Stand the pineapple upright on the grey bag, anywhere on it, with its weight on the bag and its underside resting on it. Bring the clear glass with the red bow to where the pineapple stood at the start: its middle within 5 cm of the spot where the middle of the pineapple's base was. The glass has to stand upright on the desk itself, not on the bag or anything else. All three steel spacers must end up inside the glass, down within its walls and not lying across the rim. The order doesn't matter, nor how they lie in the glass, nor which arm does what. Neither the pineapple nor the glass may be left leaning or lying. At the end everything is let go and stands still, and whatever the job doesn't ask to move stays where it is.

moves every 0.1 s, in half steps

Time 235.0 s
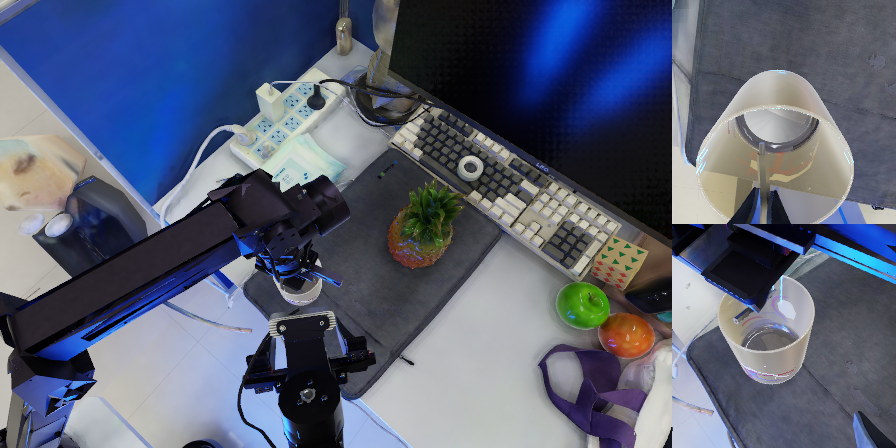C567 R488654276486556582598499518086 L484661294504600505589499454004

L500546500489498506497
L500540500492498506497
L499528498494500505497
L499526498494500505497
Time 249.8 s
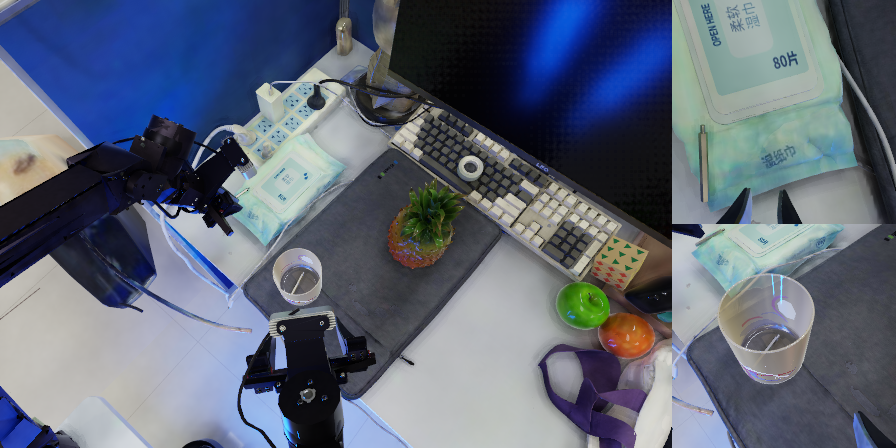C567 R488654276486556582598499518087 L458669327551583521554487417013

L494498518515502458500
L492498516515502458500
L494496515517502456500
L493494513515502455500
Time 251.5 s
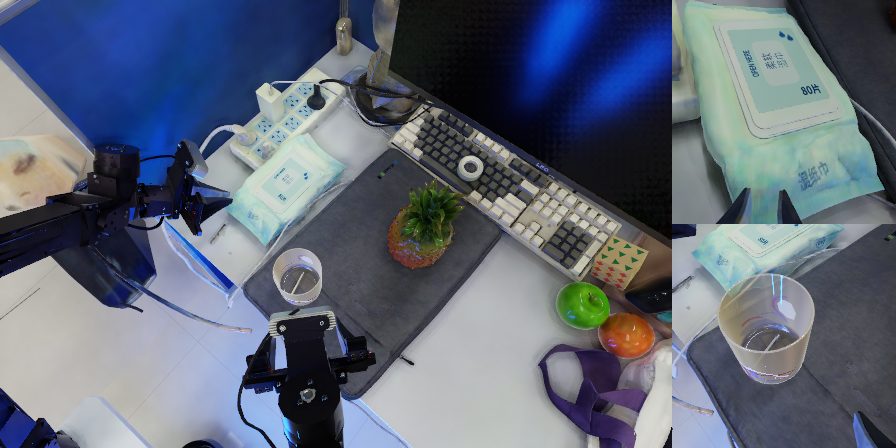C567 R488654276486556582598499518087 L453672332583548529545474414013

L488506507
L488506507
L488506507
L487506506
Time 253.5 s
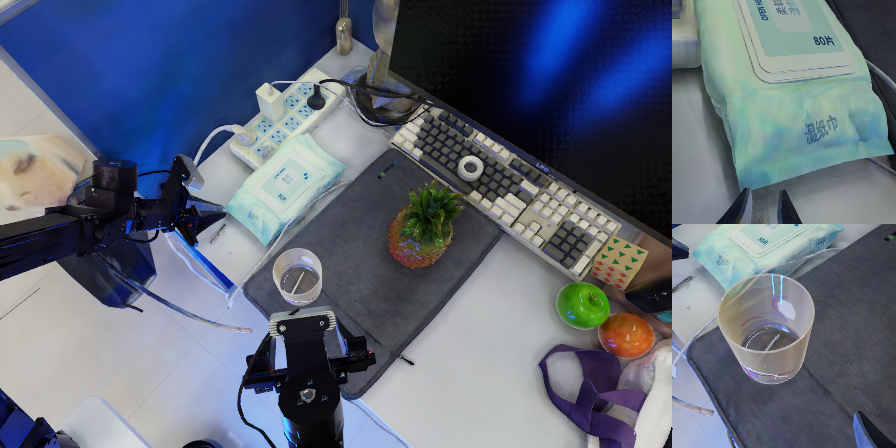C567 R488654276486556582598499518087 L449679328580553529550470419013

L519474518512502499500
L526462536515502496500
L526464530515502496500
L520466522513502497500
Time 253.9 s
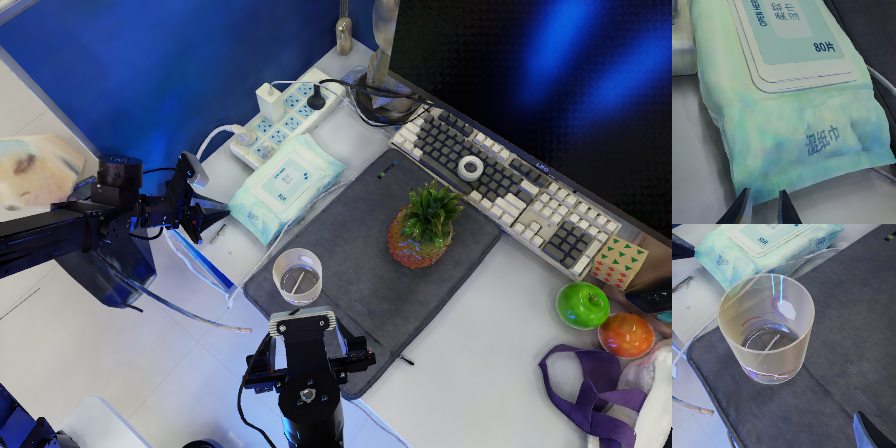C567 R488654276486556582598499518087 L450679329580553528549470418013

L512470516512500499500
L512472516512500499500
L511472514512500499500
L511472514512500499500
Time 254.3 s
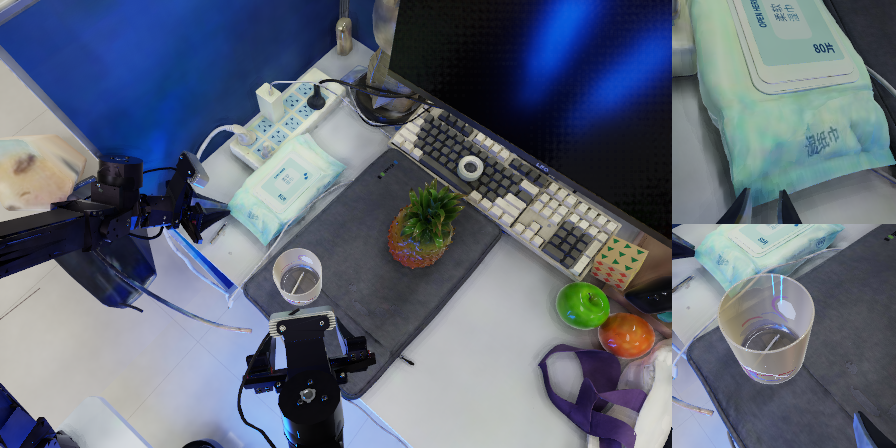C567 R488654276486556582598499518087 L450679329580553528549470418013

L520466510512502499500
L528462501512506499500
L537462489509508498500
L543472474503512500500
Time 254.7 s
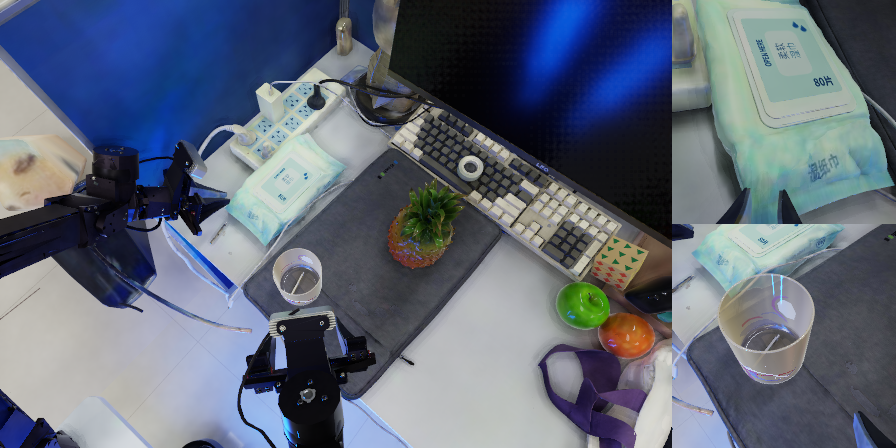C567 R488654276486556582598499518087 L451673333580551532549475417013

L544482463501510502500
L543490454501506504500
L525500455505492509500
L508506458509480511500
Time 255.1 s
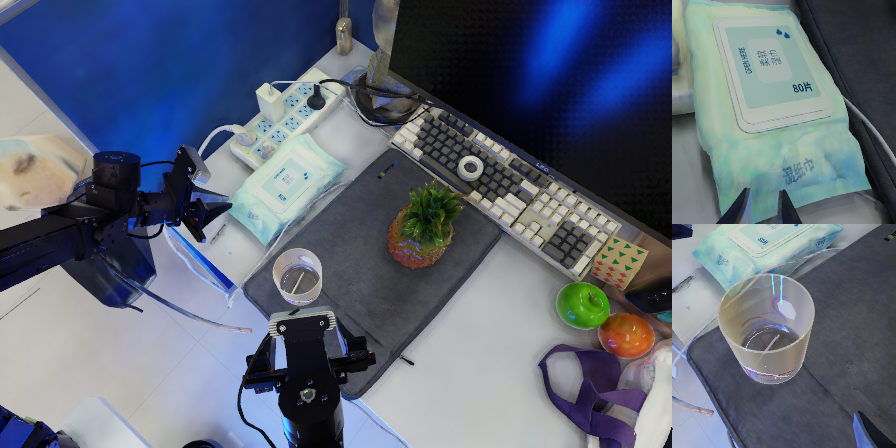C567 R488654276486556582598499518087 L453671328577552537554479418013

L499510463511472514500
L496508465513470513500
L493508465513470513500
L491508466514470512500
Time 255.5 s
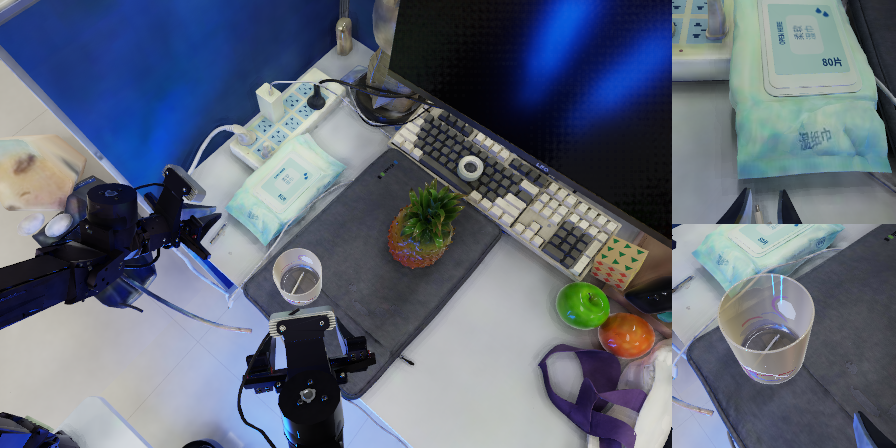C567 R488654276486556582598499518087 L448672324561555557572491431013

L492516468511474511500
L496520472509482508500
L499522476508488507500
L504518476507492505500
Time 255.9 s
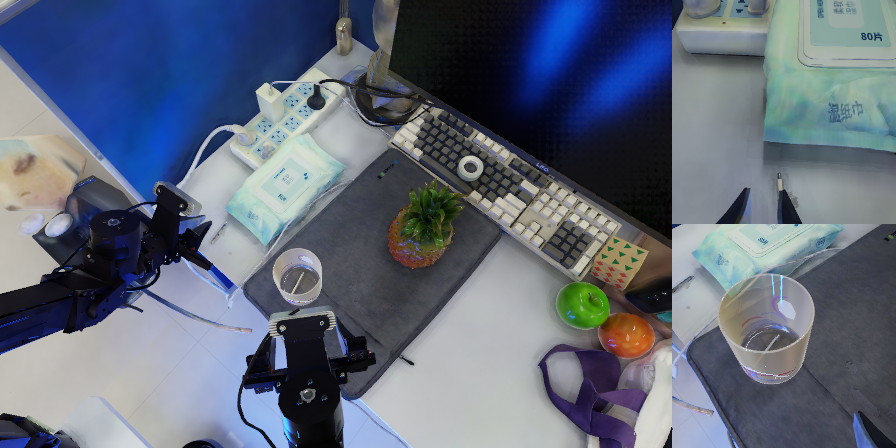C567 R488654276486556582598499518087 L443675322549554568581499442013

L508514478505496503500
L511514479
L511518479501500502500
L513520477
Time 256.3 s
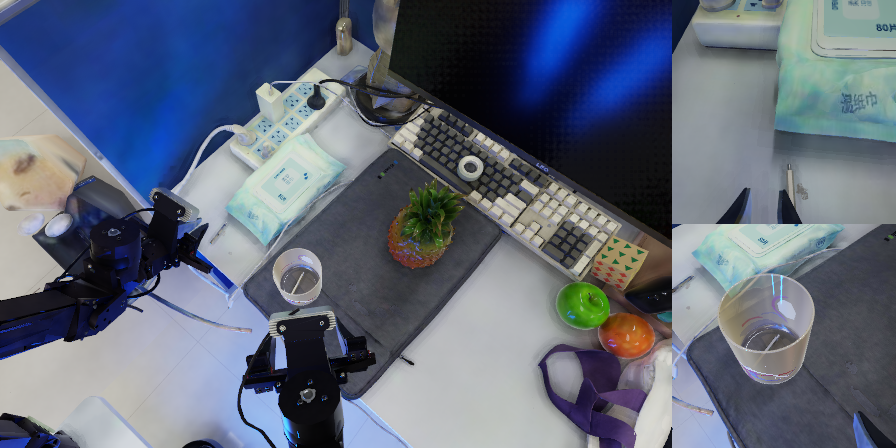C567 R488654276486556582598499518087 L441677322546553571584502445013

L511522479500500503500
L517516479
L518512481
L520508480498506501500
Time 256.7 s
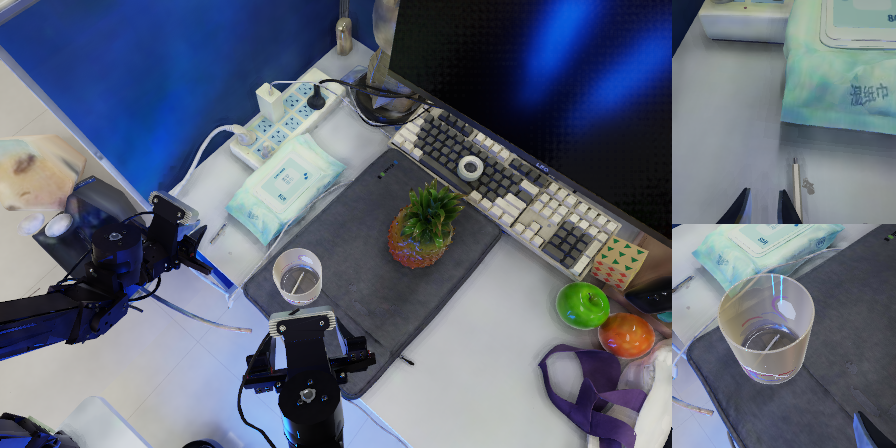C567 R488654276486556582598499518087 L440678322544553573585503447013

L520510480498506501500
L520510480498506501500
L520510480498506501500
L514506486
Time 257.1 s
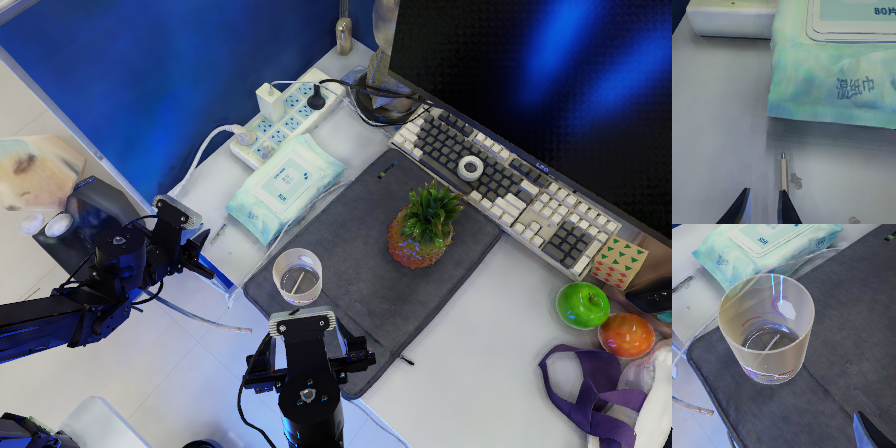C567 R488654276486556582598499518087 L442679320545553572584503445013

L508504491
L503502495
hold
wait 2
L505512503
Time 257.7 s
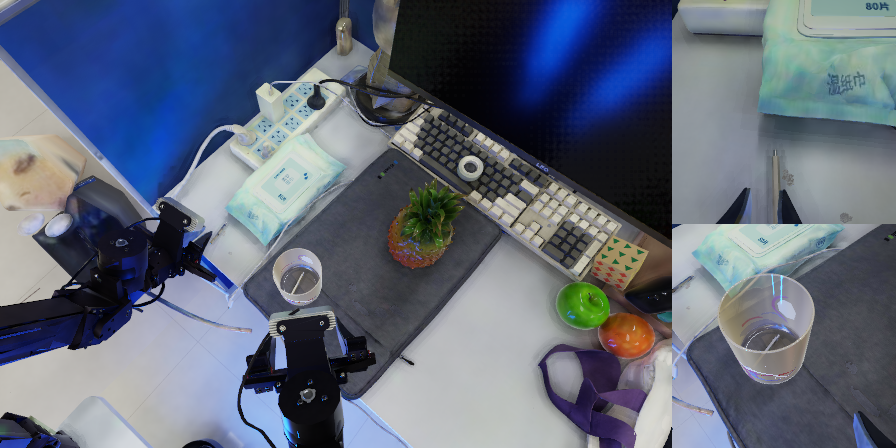C567 R488654276486556582598499518087 L443680319545554571583503445013

L509524508497500500500
L510530513
L510524513498498497500
L509518511
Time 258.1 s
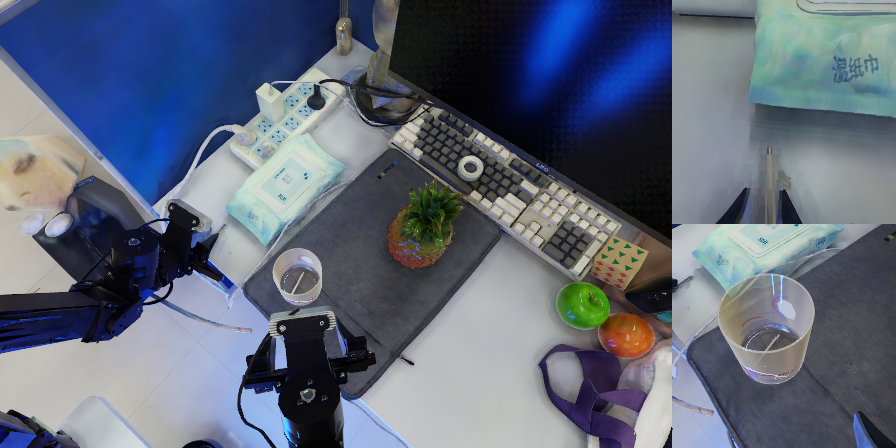C567 R488654276486556582598499518087 L444685321545555570584501445013

L507514509
L505506506
L505506506
L503508508
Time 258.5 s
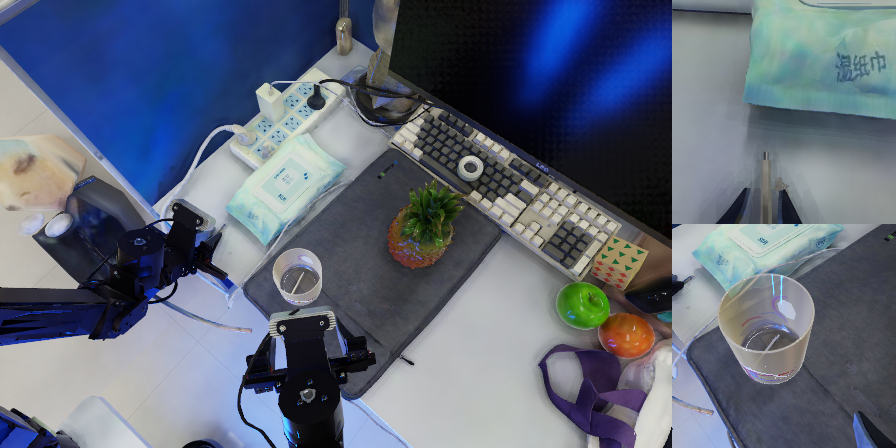C567 R488654276486556582598499518087 L445688322545555570584501445013

L502510506
L502510506
L503510508
L501510502
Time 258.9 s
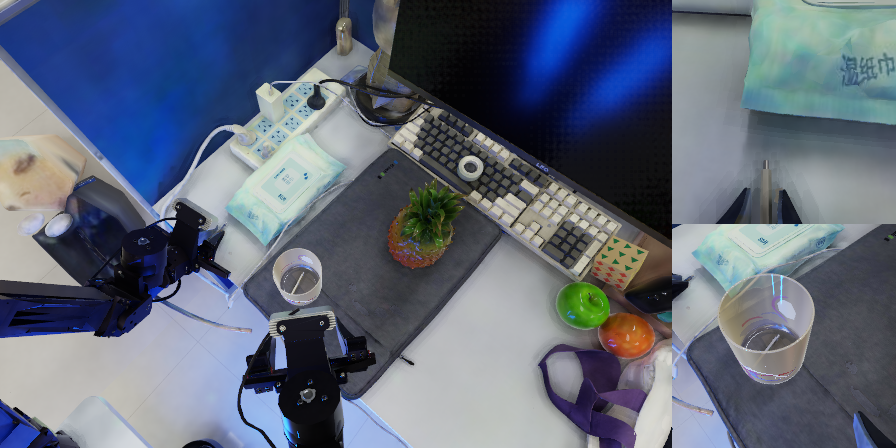C567 R488654276486556582598499518087 L446689323546553571584501445013

L499510498
L498510497
L499510496
L498510494
L496510495
L498510494
L498510494
L498508497
L498508497
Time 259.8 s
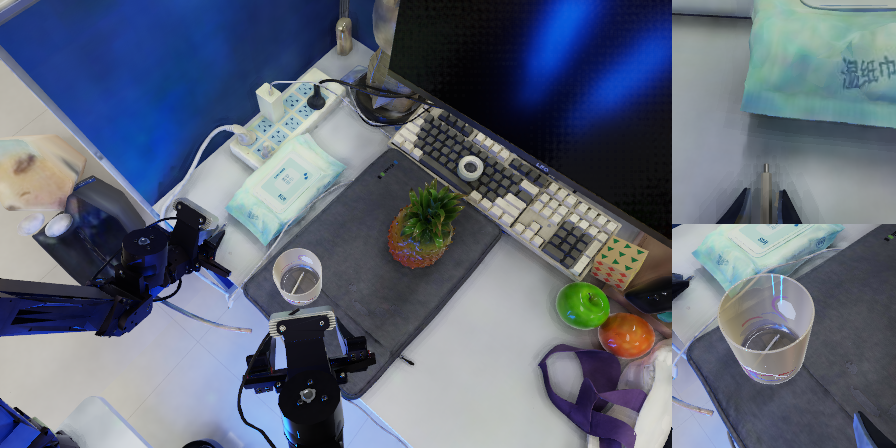C567 R488654276486556582598499518087 L446689323546553571584501445013

L496508495
L498508494
L498508494
L495508491
L493508488
L490506485
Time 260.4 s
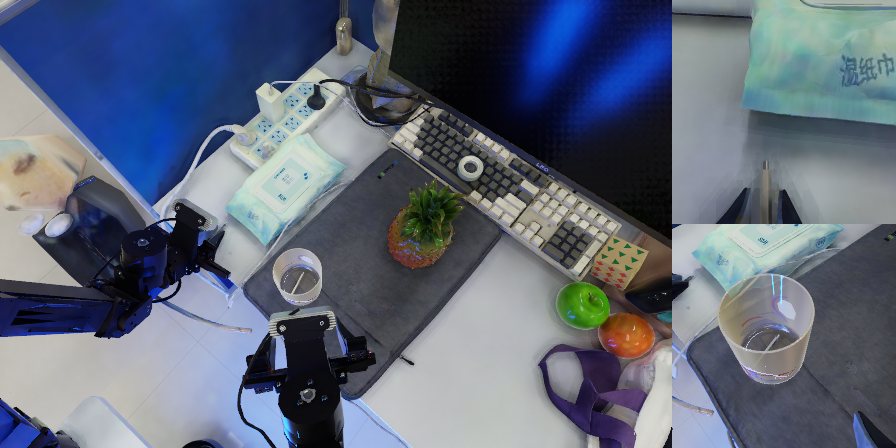C567 R488654276486556582598499518087 L446689323546553571584501445013

L491508482
L493508485
L495506491
L495506494496500501487
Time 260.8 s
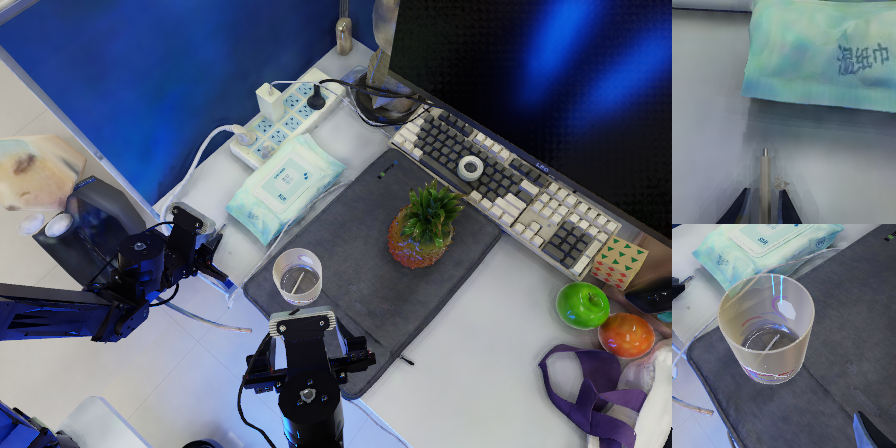C567 R488654276486556582598499518087 L445689321547553571583500445009

L495508494496500501487
L495506497
L495506497
L493506498
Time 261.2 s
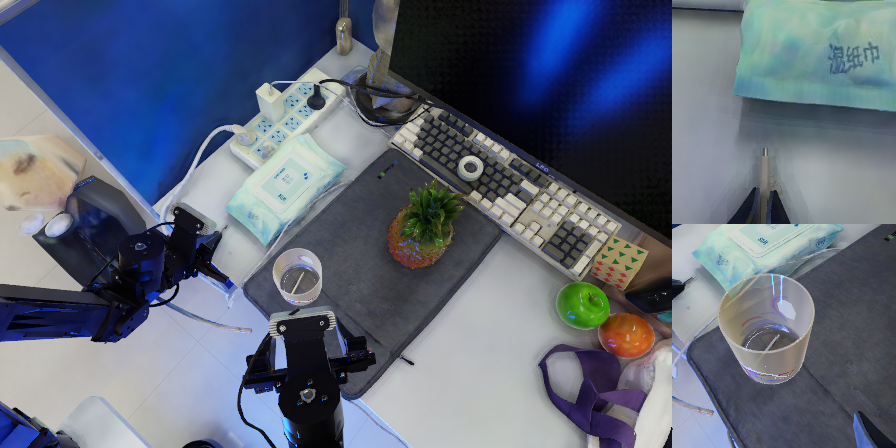C567 R488654276486556582598499518087 L446689321547553570583500444004

L493506498
L496506498
L496506498
L496504498
L496504498
L497504500
L497504500
L497504500
L497504500
L497504500
L497504500
L497504500
L497504500
L496492498
L498478497
L502456493
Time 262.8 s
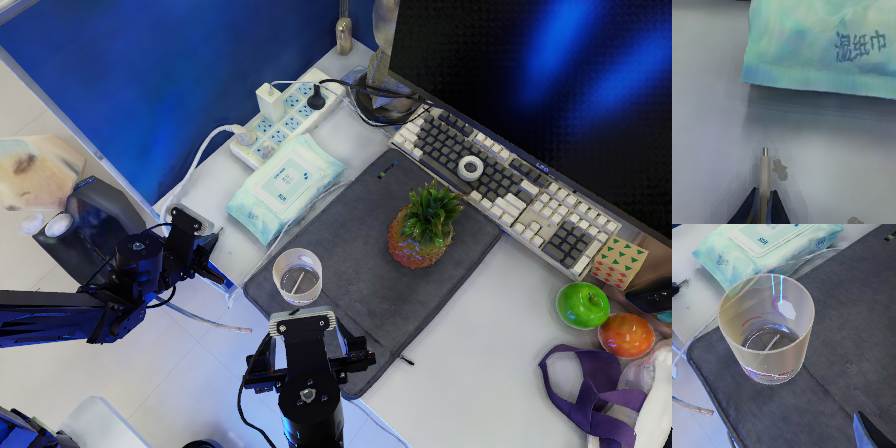C567 R488654276486556582598499518087 L443688319544557569584501446004

L509434493
L518426501508504494497
L527422512514504489497
L528436519516504488497
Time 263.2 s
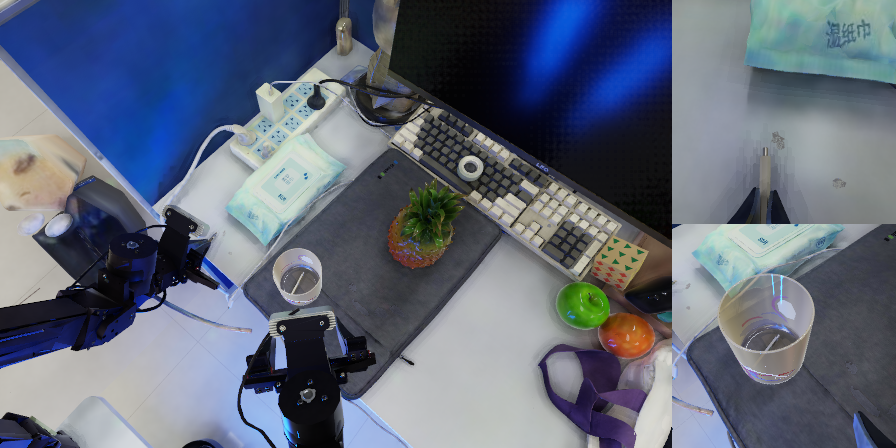C567 R488654276486556582598499518087 L442685315541563566585501447004

L526444523517504486497
L525448526519504485497
L527446527519504485497
L527446527519504485497
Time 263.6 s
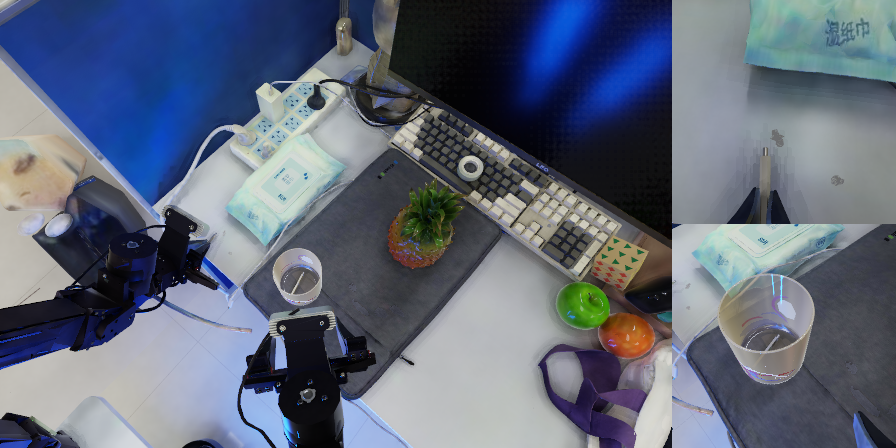C567 R488654276486556582598499518087 L442684315541563566585501447004

L527446527520504487497
L522456521519504488497
L516470513511504491497
L509482508506502495497
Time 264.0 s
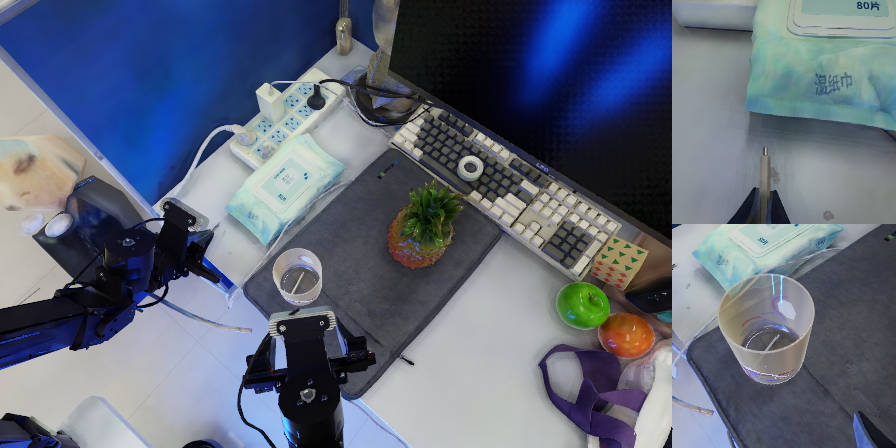C567 R488654276486556582598499518087 L445679318545556570584501446004

L504492505
L501496502
hold
hold
